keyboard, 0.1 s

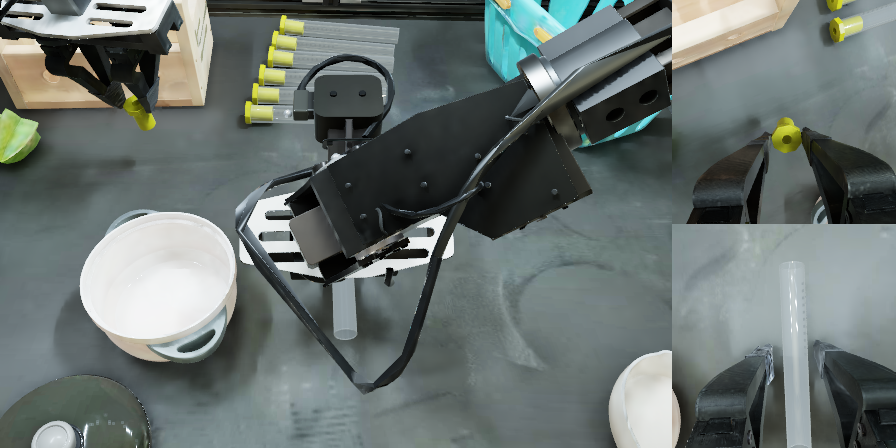R 13 413 293, -1 86 50, 100 0 3, 29. L -176 343 413, 18 96 22, 96 -12 -26, 22. Camera 426, 2 78 62, 100 -2 0

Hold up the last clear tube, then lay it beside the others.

R> x3 L> x22
